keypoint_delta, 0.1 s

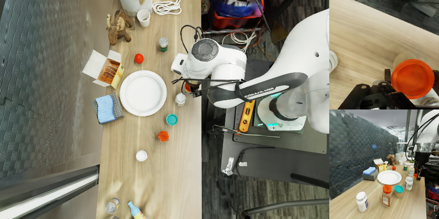R 103 851 249, 0 100 -1, 32 -1 -95, 51. Camera 932, -1 99 17, 100 1 0

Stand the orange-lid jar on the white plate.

R504500500513501463487501540
